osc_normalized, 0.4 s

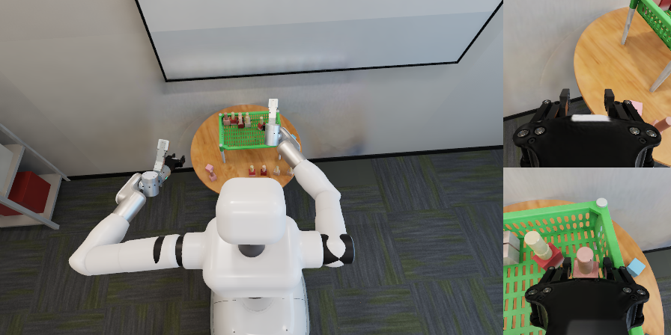R 669 -98 166, 69 -7 -72, -11 -99 -1, 40. L 494 339 185, 80 -19 -56, -23 -97 0, 38. Camera -194 -13 1340, 48 1 -88, -1 -100 -2

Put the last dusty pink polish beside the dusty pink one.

[0.003, -0.002, 0.001, 0.004, 0.002, -0.003, 0.01, 0.000, 0.000, 0.000, 0.000, 0.000, 0.000, -0.05]
